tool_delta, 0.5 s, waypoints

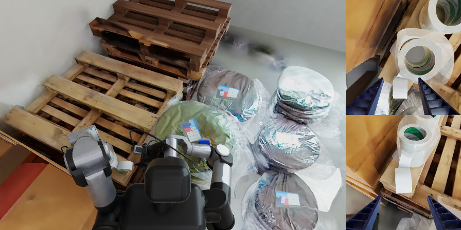R -236 1061 375, -79 61 2, 2 0 100, 75. L -460 1036 372, -20 98 -1, -7 0 100, 60. Camera 1247, -1 84 54, 100 2 0

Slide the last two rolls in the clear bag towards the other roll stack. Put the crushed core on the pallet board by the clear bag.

done
